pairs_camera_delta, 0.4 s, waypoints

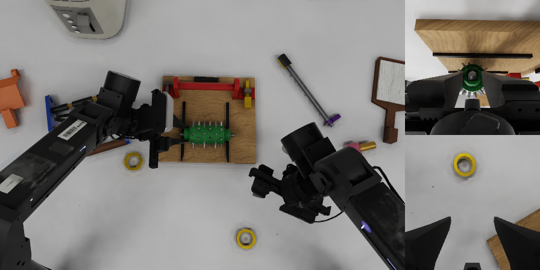R 138 136 666, -33 38 87, -87 -48 -12, 62. L -43 -2 733, 76 16 63, 1 -97 25, 28. Camera 759, 0 -24 -97

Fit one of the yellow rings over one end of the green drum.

R: position x=-35 y=+57 z=+13 rotation rx=-16.7 ry=+4.0 rz=-17.3 grip=+1 | L: position x=+0 y=+0 z=+0 grip=-28
